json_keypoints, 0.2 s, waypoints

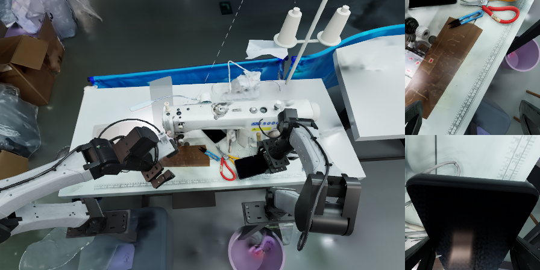R 163 -295 82, 2 24 -97, -97 -22 -8, 75. L 143 60 168, 25 -46 -85, -88 -48 0, 98. Camera -154 -46 851, 50 -3 -86, -7 -100 0
{"right": {"points": [160.8, -324.1, 198.4, 209.5, -284.3, 85.7, 117.1, -305.6, 78.4]}, "left": {"points": [112.3, 115.4, 269.7, 90.8, 31.5, 167.9, 194.3, 88.5, 167.5]}}

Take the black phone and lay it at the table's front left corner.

{"right": {"points": [158.0, -261.2, 224.2, 193.5, -220.2, 110.4, 118.1, -239.3, 106.6]}, "left": {"points": [107.7, 50.1, 258.0, 81.0, -38.9, 161.7, 190.0, 6.8, 161.9]}}
